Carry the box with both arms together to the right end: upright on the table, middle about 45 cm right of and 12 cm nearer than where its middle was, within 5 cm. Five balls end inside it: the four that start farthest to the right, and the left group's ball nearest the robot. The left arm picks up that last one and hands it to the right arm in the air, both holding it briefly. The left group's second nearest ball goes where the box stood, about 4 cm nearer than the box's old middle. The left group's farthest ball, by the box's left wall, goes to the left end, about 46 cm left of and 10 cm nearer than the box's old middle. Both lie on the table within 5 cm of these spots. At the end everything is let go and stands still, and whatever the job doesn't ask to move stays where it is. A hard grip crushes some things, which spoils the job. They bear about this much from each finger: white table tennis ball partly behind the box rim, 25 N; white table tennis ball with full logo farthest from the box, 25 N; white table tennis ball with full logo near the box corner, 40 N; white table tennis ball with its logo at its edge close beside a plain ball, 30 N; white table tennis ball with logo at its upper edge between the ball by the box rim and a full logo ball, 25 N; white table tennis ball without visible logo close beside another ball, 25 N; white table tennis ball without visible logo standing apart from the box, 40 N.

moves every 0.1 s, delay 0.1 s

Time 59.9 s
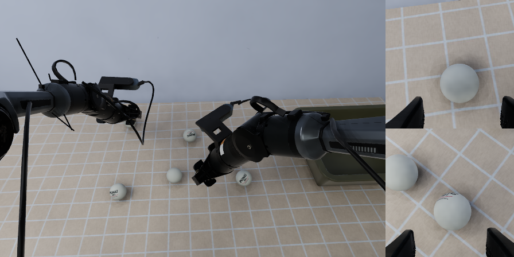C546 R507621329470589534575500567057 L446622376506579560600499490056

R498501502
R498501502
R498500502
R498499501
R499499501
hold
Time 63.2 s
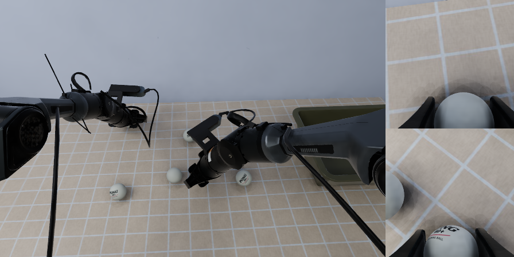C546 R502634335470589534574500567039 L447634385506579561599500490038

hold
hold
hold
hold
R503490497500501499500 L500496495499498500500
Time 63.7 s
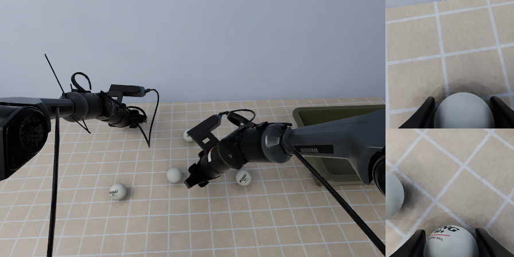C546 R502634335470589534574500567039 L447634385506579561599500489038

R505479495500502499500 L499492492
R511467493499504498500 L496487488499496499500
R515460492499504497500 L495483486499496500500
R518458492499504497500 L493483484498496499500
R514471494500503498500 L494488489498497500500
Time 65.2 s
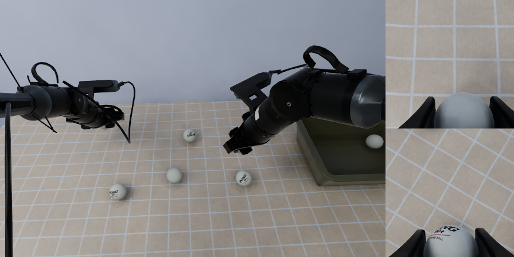C546 R527605337481591537583494555039 L432622372498581558600499506038

R541493508499504498500 L473496487498495500500
R532495506499503498500 L478497490498496500500
R532496506499502498500 L478497491498496500500
R535498507499502498500 L477498490498496500500
R541499509499503497500 L473498489498495500500
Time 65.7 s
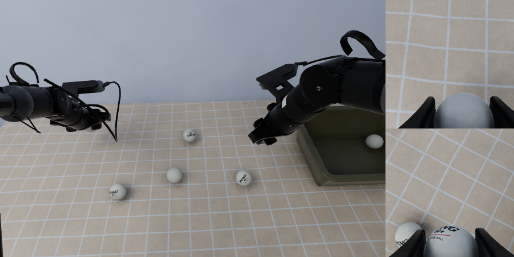C546 R542603341485591538586493551039 L423621368494582556599499512038

R531499507499503498500 L478499491498496500500
R531499507499503498500 L478499491498496499500
R534499508499503498500 L477499491498495499500
R540499511499503498500 L473499490498495499500
R531498509499502498500 L478500491498496500500
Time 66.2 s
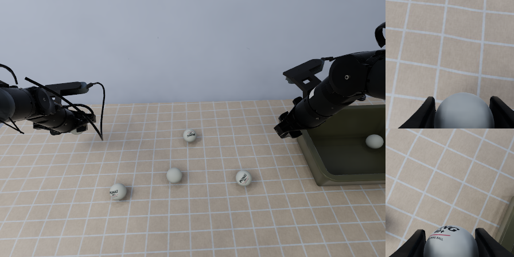C546 R557603345490592538588490546039 L413621365491583554598498518038

R530499510499502498500 L478500491498496500500
R533500511498503498500 L477501490497496500500
R539501513498504498500 L473501490497495500500
R530501509499503499500 L478500492498496500500
R530501509499503499500 L478500493499496499500
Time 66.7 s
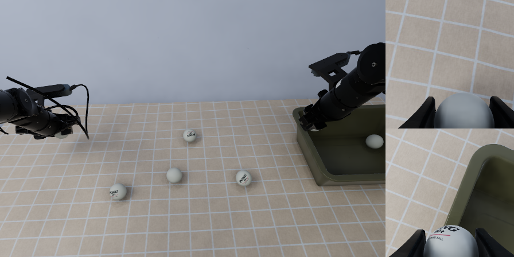C546 R572603350495592538590488542039 L403622361488585552597499525038

R533502511499503499500 L476501492499496499500
R539503514499503498500 L472502491498495499500
R530503510499502498500 L479503493498496500500
R529506510499502498500 L479505493498496500500
R532508511499503499500 L477507494498496499500
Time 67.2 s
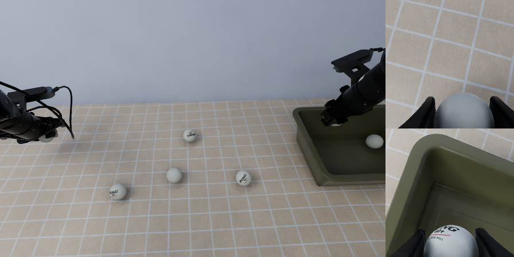C546 R585604354498592538592486538039 L395622358485585550595499530038

R538511513499504498500 L472508492497495499500
R530509510499503499500 L477506495498496500500
R527513510499503499500 L481507496499496500500
R528519512500503498500 L481509497499496500500
R532524514500503498500 L479511497499496500500
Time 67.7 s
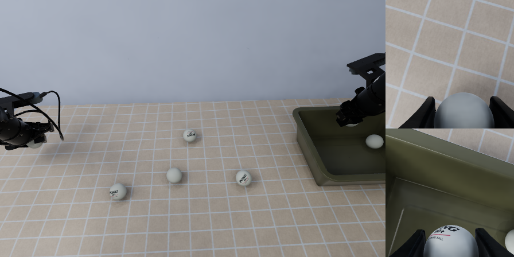C546 R598609358502593536593485533039 L387625355483587547593499536038

R524518512501502498500 L482508498499497500500
R519522510501503498500 L485508500500497500500
R515525509501503498500 L488508502
R514528509501503498500 L490509502501497501500
R512526505500503498500 L491507503
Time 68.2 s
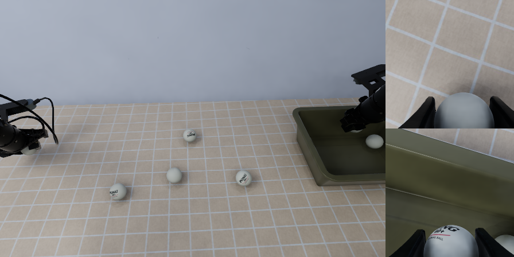C546 R605619362505593536594483530039 L382630353482588544592499539038

R508523503 L493506503
R505520502 L494507501500498500500
R504517501500502499500 L495507501
R503515501 L495506500
R503511500 L496504501
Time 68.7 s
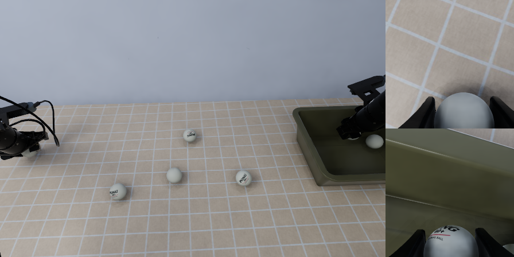C546 R607626362507593536595483527039 L381632354481588544591499541038

R502510500 L496504501
R501511500500501499500 L497505501500498500500
R501511500 L497507501
R501512500 L497508501
R500509500500501499519 L498506501499499500519
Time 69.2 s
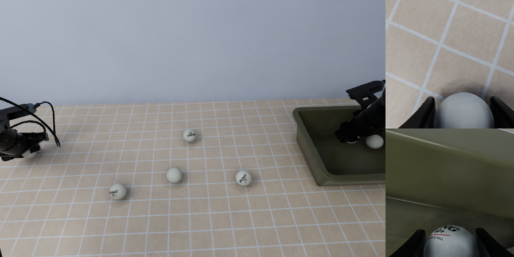C546 R608630362508593536595482526039 L380634354480587544591499542038

R500506500500501499519 L498504501499499501519
R499503500500500499511 L498502501500499501511
R498502501 L498501501
R498503501 L499501502
R498502501
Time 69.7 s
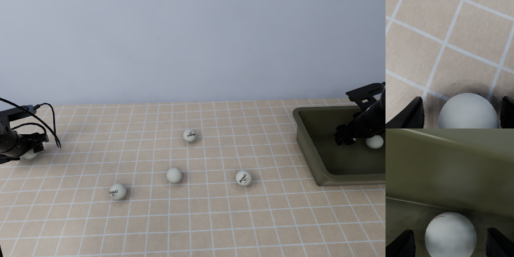C546 R608631362509593536595481525057 L379634354479587544590500543056

R498502501
R499501500
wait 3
R498490497500499501500 L501495499
R498480495500498501500 L502491496
R493468490500496502500 L503486494
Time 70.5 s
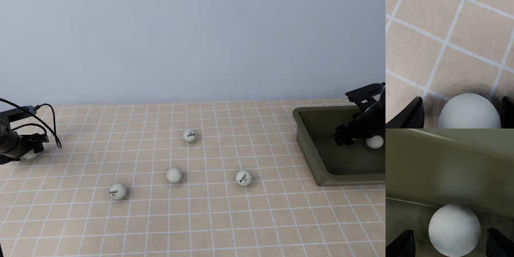C546 R608630362509593536595481526057 L379635354479587544590500544056

R488459487500495503500 L505482491
R487457486500495503500 L506483488
R480461484500495504500 L507483486
R474465482500495504500 L507482484
R470467481500494504500 L508480484
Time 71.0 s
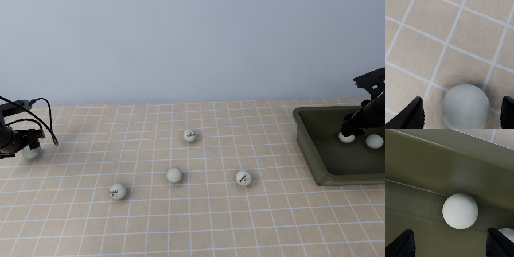C546 R603615357504592538593483532057 L381627351478587545590500544056

R477477486500496503500 L506486487
R473481487500496503500 L505488488
R467483485500495503500 L505488487
R461482483500495504500 L505487486
R470486487500497504500 L504490489
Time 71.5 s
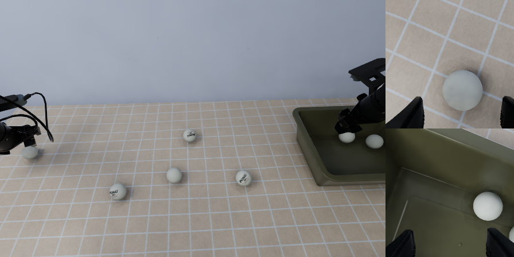C546 R592607352499592539591484539057 L382621348478587545590500543056

R469489487500497504500 L503493490
R465491486500497504500 L503494490
R459490484500496504500 L503493490
R468492488500497504500 L503495491
R468494488501497504500 L502498492
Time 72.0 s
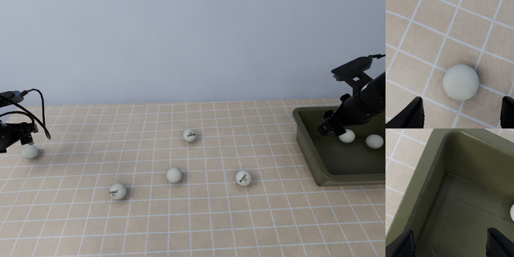C546 R578604348494592539589487545057 L383618347478587545590500543056

R465496487500497504500 L502500493
R459495486501496504500 L501500493
R469494491502497503500 L501500494
R469494492502497503500 L501500494
R466495491502497503500 L501500495
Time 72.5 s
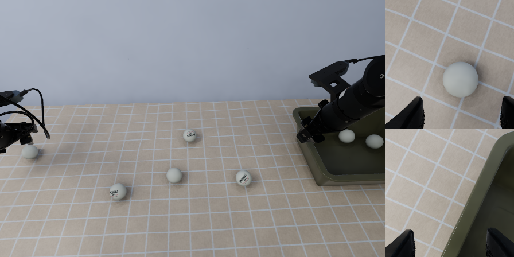C546 R565604343489592538587490549057 L384617346479587545590500543056

R459495489502496504500 L500500497
R470495491502497503500
R471495492502497503500
R468495491502497503500
R461495489502496503500
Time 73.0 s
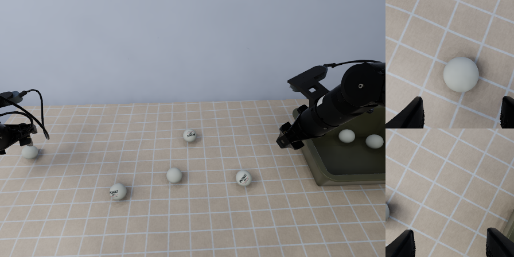C546 R552604339484591538585493553057 L384617345479587544590500543056

R470495491502497502500
R470495491502497502500
R467495491502497503500
R461495489502496503500
R471495492502497503500
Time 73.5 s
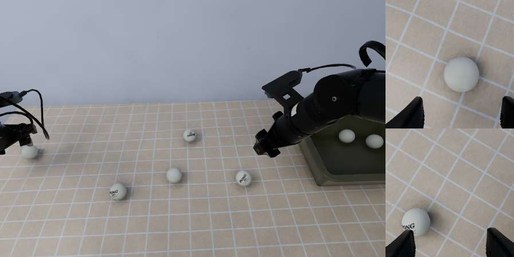C546 R536604334478590538581495558057 L384617345479587544590500543056

R470496493502497503500
R466496493502496503500
R459497492502496503500
R469497495502497502500
R469499496502497502500
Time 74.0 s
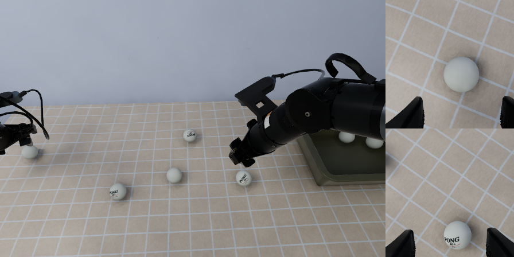C546 R522604329474589537578496563057 L384617345479587544590500543056

R466501496502496503500
R459502496502496504500
R468500497502497503500
R468503499502497503500
R465506499502496503500
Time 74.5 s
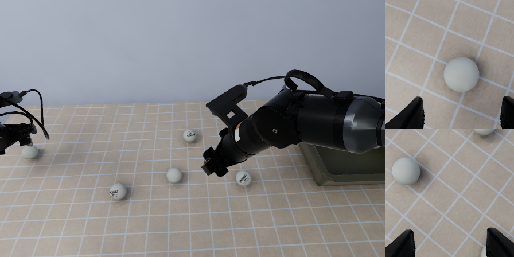C546 R511606326470588537574497567057 L384617345479587544590500543056

R459510500502495504500
R469506500502497503500
R474509503502497503500
R477512506502497503500
R477514507502497503500
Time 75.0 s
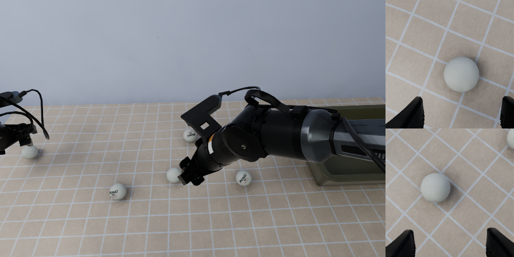C546 R499612325466587536571499570057 L384617345479587544590500543056

R479512506501497502500
R481508505501497502500
R485506505501498502500
R489505505501498503500
R491504505501498503500
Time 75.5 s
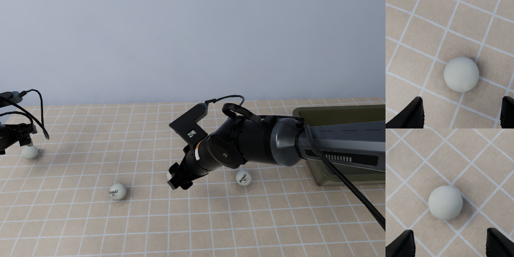C546 R492619327464586536568499573057 L384617345479587544590500543056

R492503505501498502500
R493504505
R493503505
R494502505501499502500
R495499504
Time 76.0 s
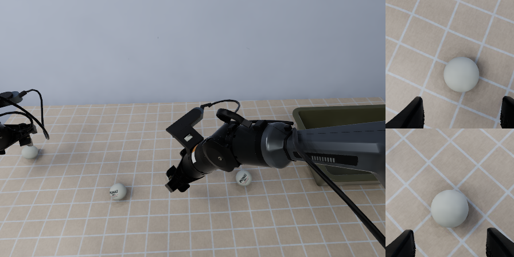C546 R491622328462586535567499574057 L384617345479587544590500543056

R495497503
R497496503
R497496503
R497496503
R498496503
R498496502
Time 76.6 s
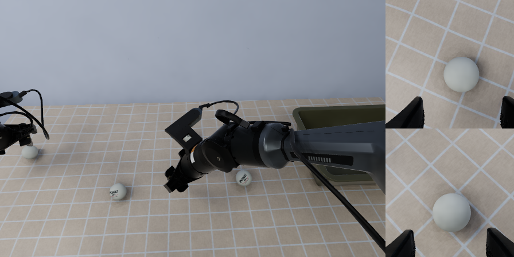C546 R490622328461585535566499575057 L384617345479587544590500543056

R499498502
R500498502
hold
hold
hold
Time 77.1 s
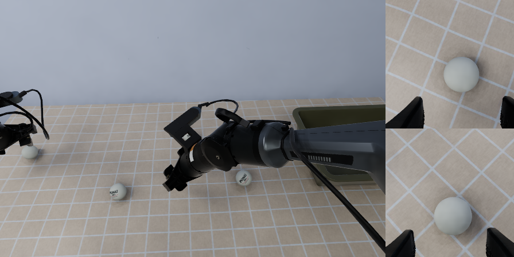C546 R489621328461585535566500575057 L384617345479587544590500543056

R498508505
R495517508
R493521510
R493521509
R493517508
R494513507
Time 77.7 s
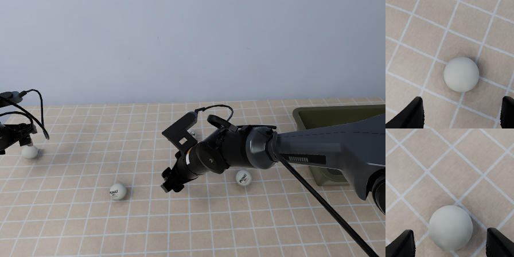C546 R487628331461585535566500575057 L384617345479587544590500543056

R496510505
R497508504
R497507504
R496507504
R496508504
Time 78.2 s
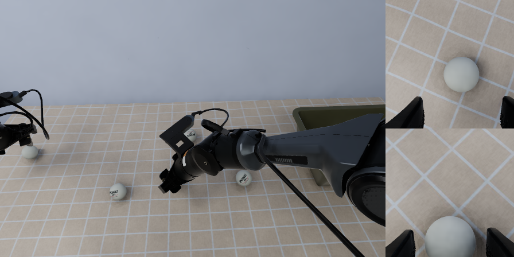C546 R485632333461585535566500575057 L384617345479587544590500543056

R497507503
R499505501500500500495
R500502500500500500495
R500501500500500500492
R500501500500500500492
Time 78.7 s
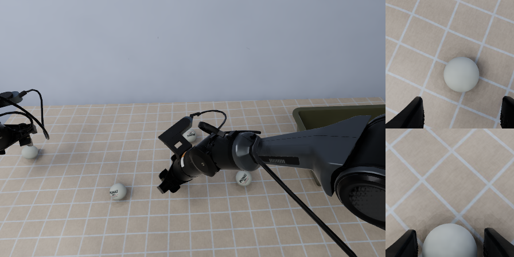C546 R484633334460585535566500575050 L384617345479587544590500543056

R500501500500500500492
R500501500500500500492
R500501500500500500492
R501501500500500500492
R501500500500500500492
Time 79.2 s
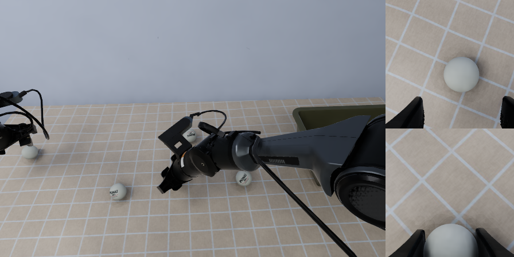C546 R484633334460585535566500575039 L384617345479587544590500543056

R500501499500500500495
R501501500500500500495
R501501500500501500506
hold
hold
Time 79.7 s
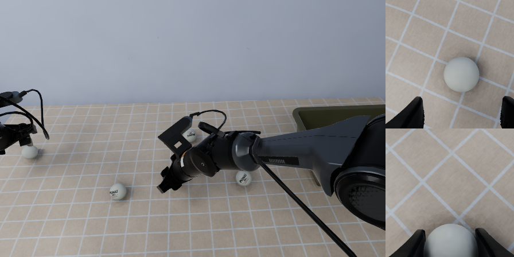C546 R484633334460584536566500575039 L384617345479587544590500543056

hold
hold
hold
hold
R503490496499500499500
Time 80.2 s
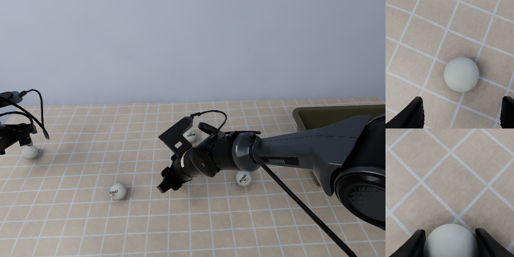C546 R484633334460584536567500574039 L384617345479587544590500543056

R506480494499502499500
R515462491498504497500
R522446489497505497500
R533442490497506496500
R544444492496507496500
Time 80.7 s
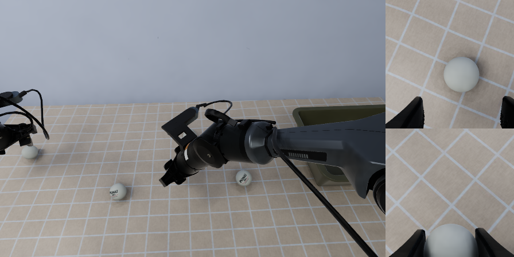C546 R490619332464586536570500571039 L384617345479587544590500543056

R548459497496507496500
R548470500497506496500
R545478500497505497500
R530485499497503498500
R530488500497503498500
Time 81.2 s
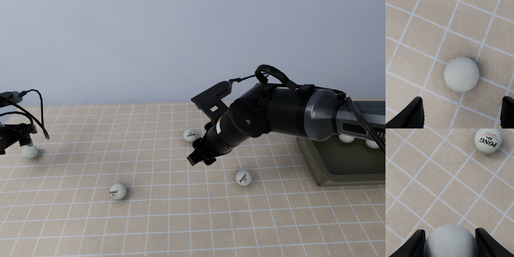C546 R508607333472589536576498564039 L384617345479587544590500543056

R534489501497503498500
R542489503497504498500
R531490502498503499500
R531493502498503499500
R534495503498503498500
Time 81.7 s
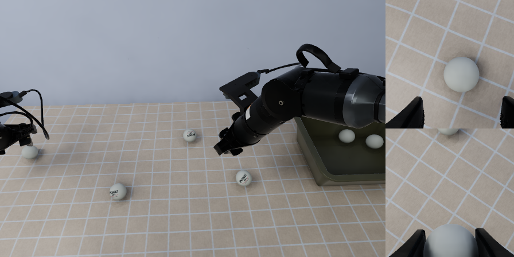C546 R521604335476590536580497560039 L384617345479587544590500543056

R541495504497504498500
R531495503498502499500
R531496503498502499500
R534497503497502499500
R540497505497504498500
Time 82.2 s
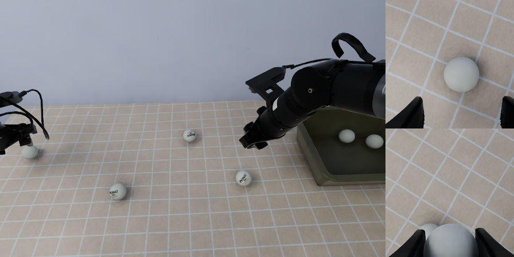C546 R536604338481592535582496556039 L384617345479587544590500543056

R530497502497503499500
R530496502498503499500
R533496503498503499500
R540496505497503499500
R529496503498502499500
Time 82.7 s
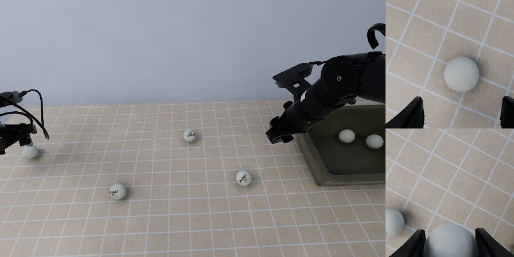C546 R551604341486593534586495551039 L384617345479587544590500543056

R529496503498502499500
R531495505498503499500
R539495508498503499500
R528496506
R528498506498502500500
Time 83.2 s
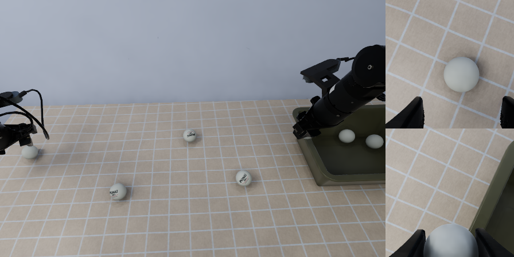C546 R566603344490594532588493547039 L384617345479587544590500543056

R531498506498503499500
R539497508497504499500
R529497506498502500500
R529499506498502499500
R531501506498502499500
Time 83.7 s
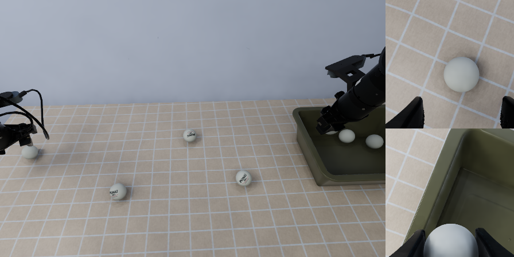C546 R579603347494595531590492543039 L384617345479587544590500543056

R538502508497503499500
R529501506498502499500
R528504506498502499500
R531507506498503499500
R537510508497504499500
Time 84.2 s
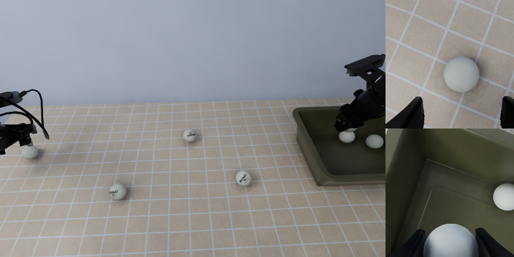C546 R591605350497596529592491539039 L384617345479587544590500543056

R528507506498502499500
R526513505498502499500
R526519505498502498500
R531525508498503498500
R524517508499502498500
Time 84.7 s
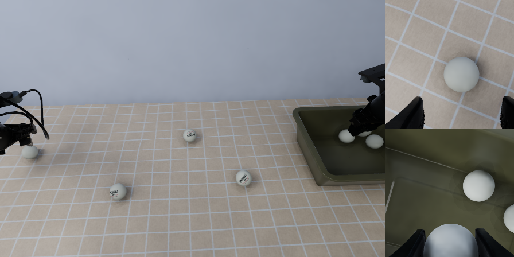C546 R604614352500597525594492533039 L384617345479587544590500543056

R518520507500502498500
R513522506500502498500
R512525506500502498500
R510523503500502498500
R507519502499502499500
